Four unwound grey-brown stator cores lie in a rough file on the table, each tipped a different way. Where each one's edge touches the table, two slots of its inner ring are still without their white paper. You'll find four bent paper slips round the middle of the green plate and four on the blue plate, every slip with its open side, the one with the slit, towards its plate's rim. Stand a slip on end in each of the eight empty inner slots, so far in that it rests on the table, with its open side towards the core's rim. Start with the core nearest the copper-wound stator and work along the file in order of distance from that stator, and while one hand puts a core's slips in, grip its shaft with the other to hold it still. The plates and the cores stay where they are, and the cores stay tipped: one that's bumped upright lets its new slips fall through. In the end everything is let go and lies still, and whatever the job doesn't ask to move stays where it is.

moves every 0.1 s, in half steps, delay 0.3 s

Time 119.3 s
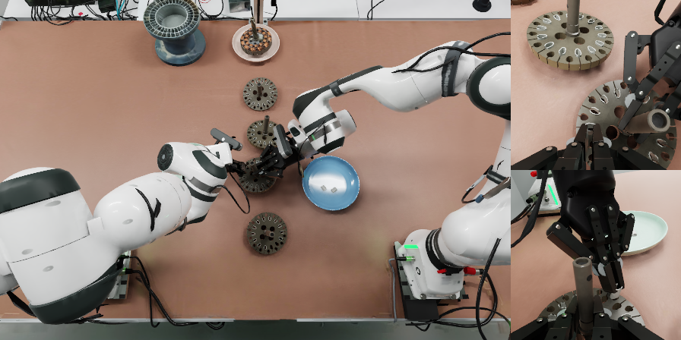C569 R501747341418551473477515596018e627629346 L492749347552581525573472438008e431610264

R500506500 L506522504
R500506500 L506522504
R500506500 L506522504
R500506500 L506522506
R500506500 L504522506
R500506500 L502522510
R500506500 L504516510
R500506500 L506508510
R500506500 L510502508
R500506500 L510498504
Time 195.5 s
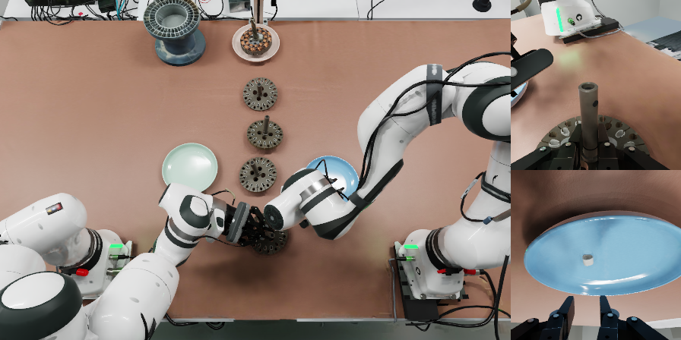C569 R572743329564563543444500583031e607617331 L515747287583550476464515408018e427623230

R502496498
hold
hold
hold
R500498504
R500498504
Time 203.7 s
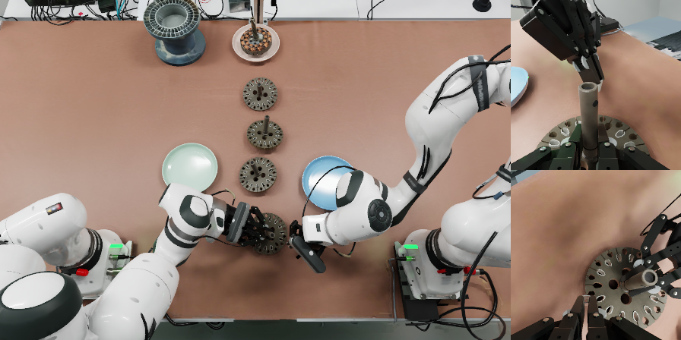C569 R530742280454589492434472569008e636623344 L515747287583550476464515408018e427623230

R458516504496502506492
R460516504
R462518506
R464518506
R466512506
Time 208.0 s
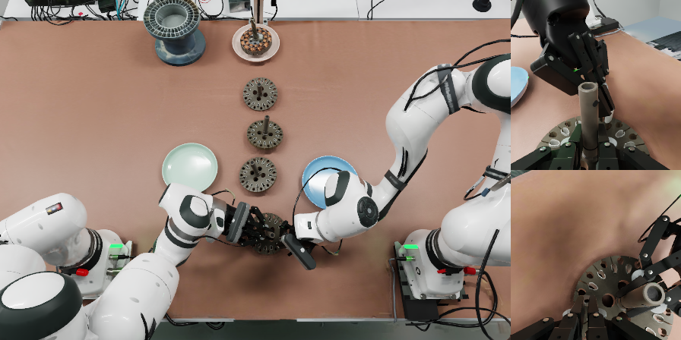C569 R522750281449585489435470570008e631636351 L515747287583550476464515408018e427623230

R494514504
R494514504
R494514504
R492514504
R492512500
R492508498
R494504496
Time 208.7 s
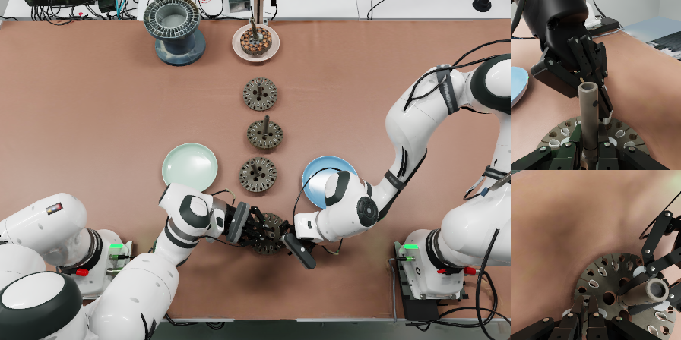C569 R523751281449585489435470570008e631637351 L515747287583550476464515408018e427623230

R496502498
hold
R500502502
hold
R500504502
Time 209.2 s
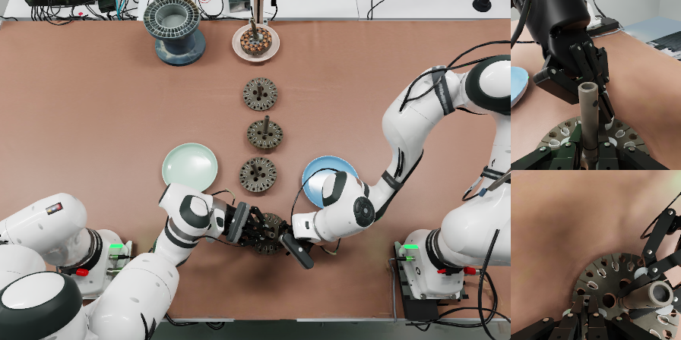C569 R522753281449585489435471570008e630638351 L515747287583550476464515408018e427623230

R500506500
R500504500
hold
hold
hold
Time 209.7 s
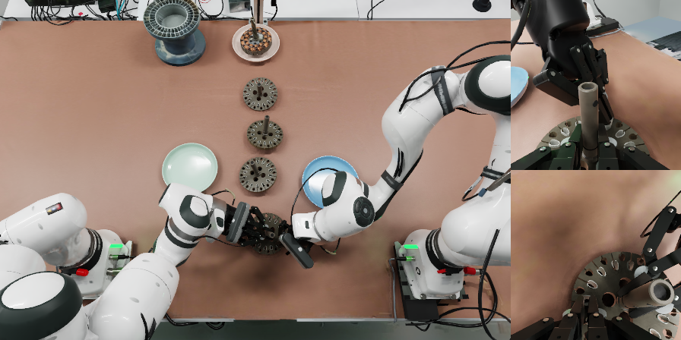C569 R522753282449585489435470570008e629638352 L515747287583550476464515408018e427623230

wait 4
R500500500502500500514
R500500500502500500512
R500500500500500500512
hold
hold
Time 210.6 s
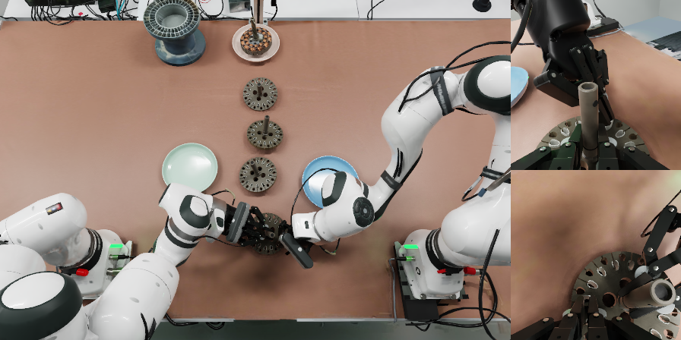C569 R521754281449585489435471570012e629639352 L515747287583550476465515408018e427623230

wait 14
R504486496
R508474494
R512462492
R518452492
R528444490 L500502502502500500514
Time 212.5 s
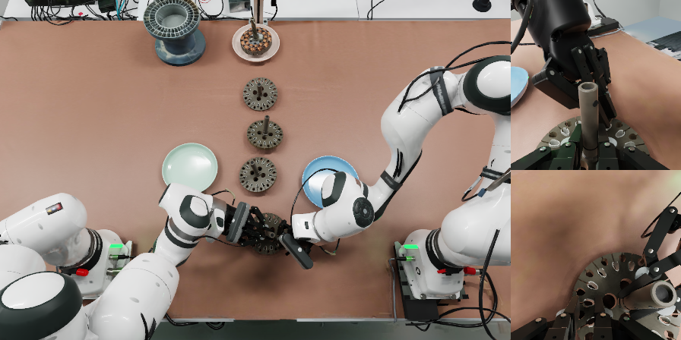C569 R521753281449585489435471570019e629639352 L515747287583550476465515408018e427623230

R538440490506500496500 L500502502502500500513
R548432490508500494500 L500502502502500500525
R554426492510498494500 L500500502502500500517
R554416496512498492512 L494488510504500500519
R552414500512498492512 L486480514504500498508
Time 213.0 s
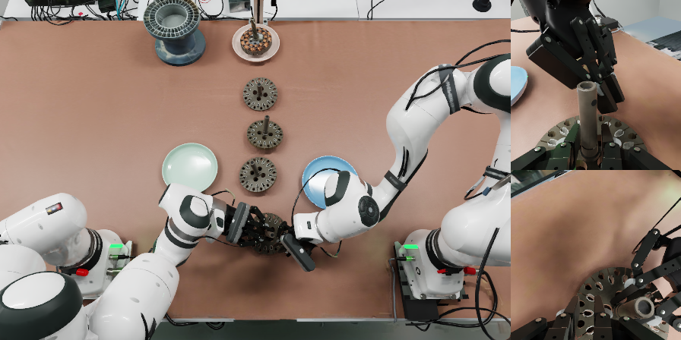C569 R520745278446583486437472572019e633636351 L515748287583551476464515408029e427623230

R546436506514498492511 L484478514502500498508
R538438512514496492500 L472472512
R530438514512496492500 L464466506
R522450514510496494500 L466466498
R514450518510498494500e538436442 L460450492
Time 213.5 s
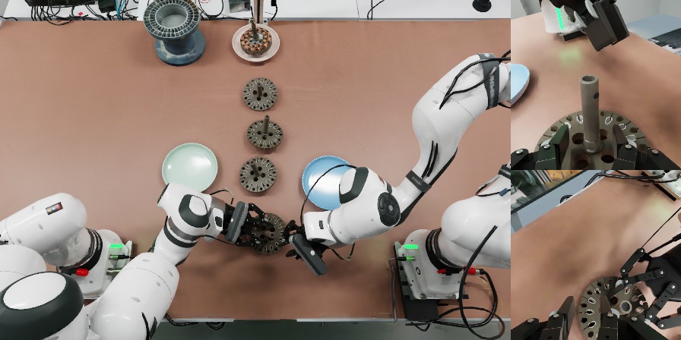C569 R524728275446583486437472573031e642624345 L514748289583551477465516408051e427624230

R512454516510498494500e536450452 L454436488
R510460514508498494500 L454412486494504500500
R508468514510498494500 L454396482492504500500e400406515
R512484512510498494500 L458408476490502502500e406412519
R514496510508498494500 L460418474488500504500
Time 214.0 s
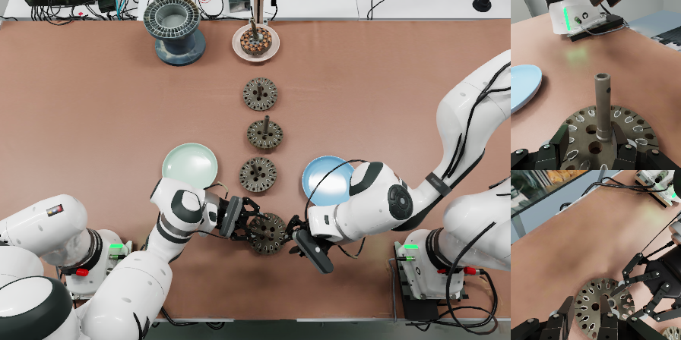C569 R524715276447583486437471572031e650617339 L510743293583551480465520408051e423622229

R514504508508498494500 L460434474486500506500
R514508508508498492500 L462442480486500506500
R514508508506498492500 L466464482488500506500
R512508506506498494500 L466474486488500508500
R512508506506498494500 L466482486488500508500
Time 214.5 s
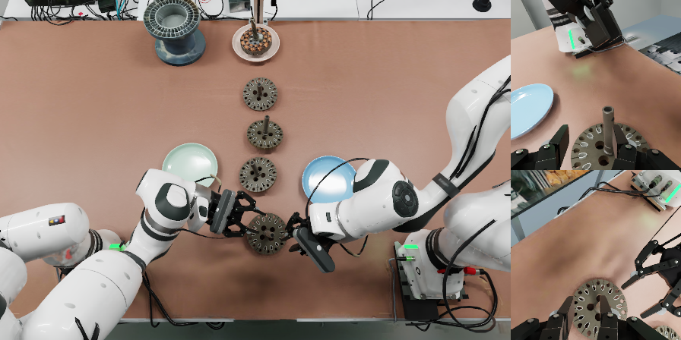C569 R524711277446583487437470572031e653615337 L507726293584550479465522409051e411613227

R510506506506498496500 L466484490488500508500
R508506506506500496500 L466486490490500508500
R504506506 L466492488490500508500e462460532
R502506504 L470494488490500508500e464462532
R498504502 L472496486490500510500
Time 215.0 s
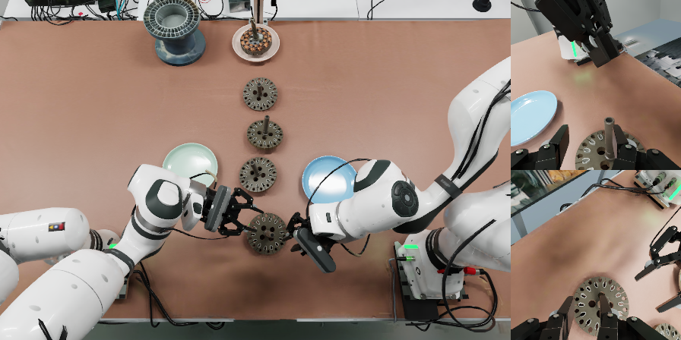C569 R525711277448585488436471571031e654615337 L505719293585549479465521409051e403610226

L472496486488500510500
R496496498 L474498488488500510500
R494494498 L474506488488500508500
R494494496 L474512490490500508500
R494494498 L474516490490500510500
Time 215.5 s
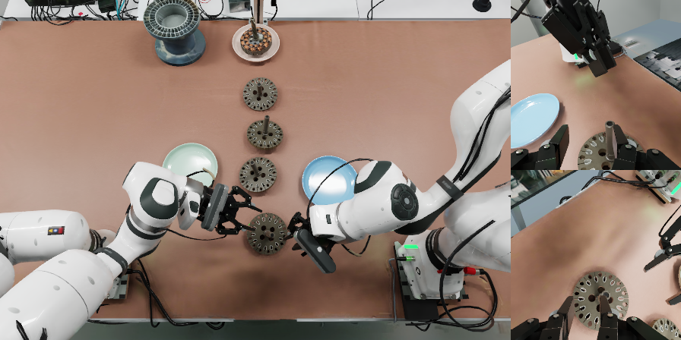C569 R526713278450586490435470570031e653613335 L504715293585549479465522409051e399609226

R496496498 L476516490490500510500
R496496500 L476514490490500508500
R496496500 L480512490490500506500
R496498500 L486510490492500504500
L494506492494500502500
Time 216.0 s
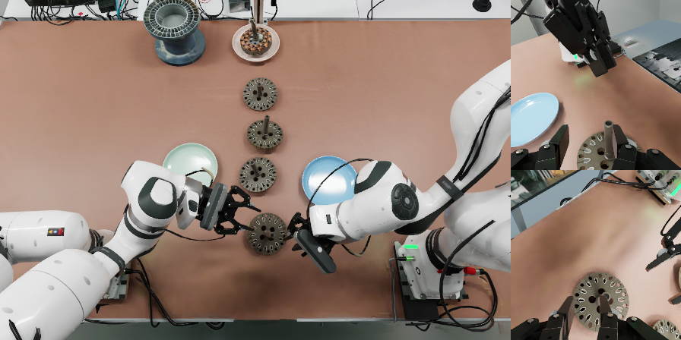C569 R526712278449586490435470570031e653613335 L503714293584550478464520409051e398608226

hold
hold
L504498502
L504498504
L504498504
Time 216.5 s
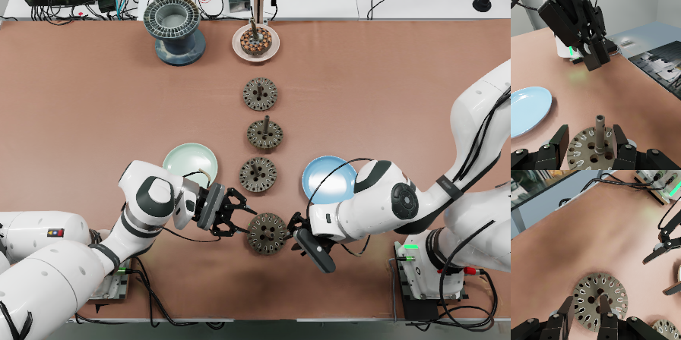C569 R526712278449585490436470571031e653613335 L500716291583551476464514408051e397604230

L504498504
L504498504
L504498504
L504498504
L502498504
L502498504
L500500506
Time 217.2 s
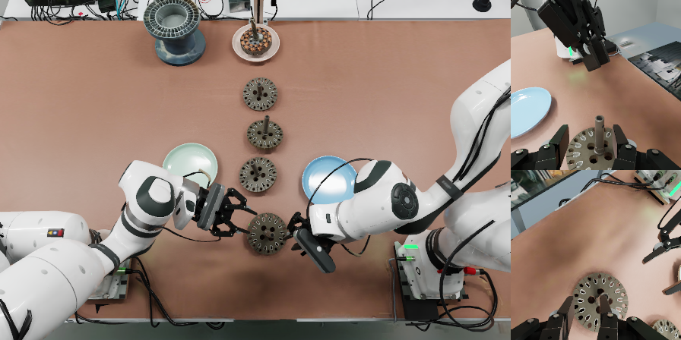C569 R526712278449585490436470571031e653613335 L501716291583550476464515408051e397604230

L500500506
L500500504
L500500504
hold
hold
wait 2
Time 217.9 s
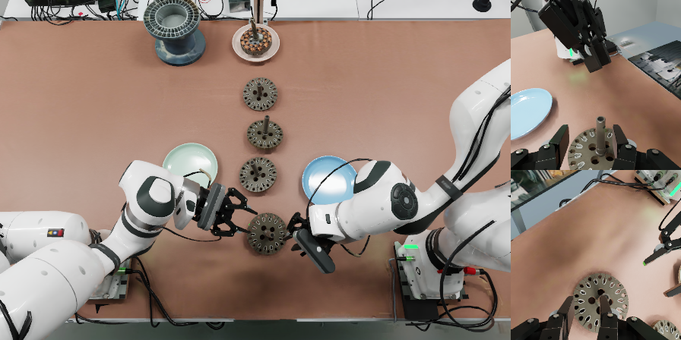C569 R526712278449585490436470571031e653613335 L501716291583550476464516408051e397604230

hold
hold
hold
hold
hold
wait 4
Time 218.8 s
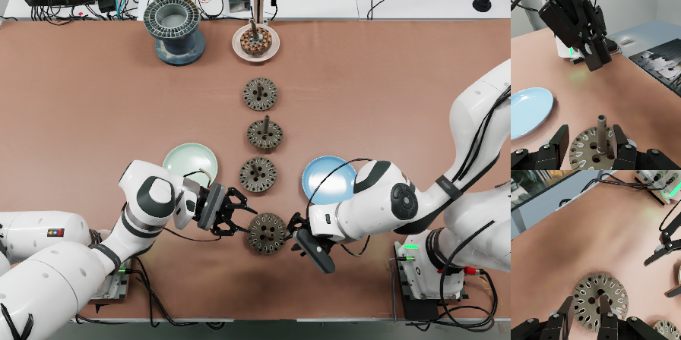C569 R526712278449585490436470571031e653613335 L501716292583551476464516408051e397605229

hold
hold
hold
hold
hold
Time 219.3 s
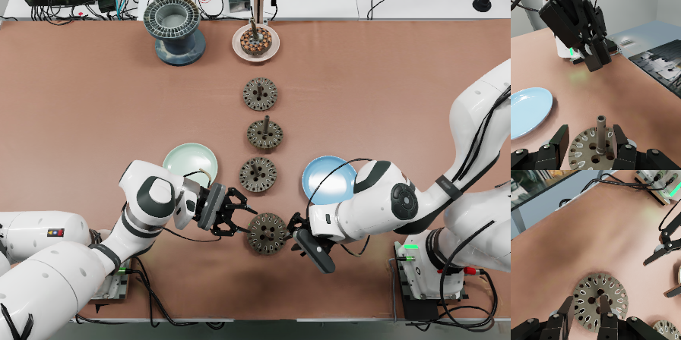C569 R526712278449585490436470570031e653613335 L501716291583551476464516408051e397605229

hold
hold
hold
hold
hold
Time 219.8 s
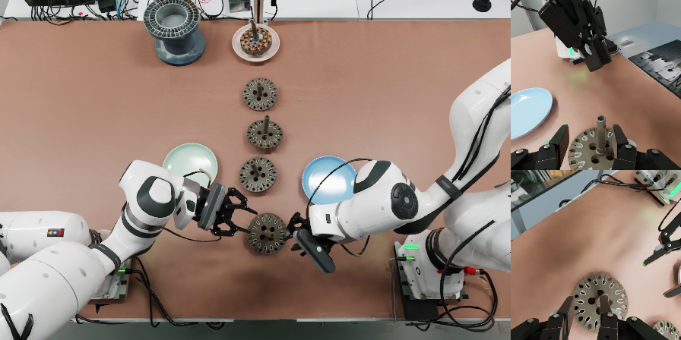C569 R526712278449585489436470571031e653613335 L501716291583551476464516408051e397605229

done
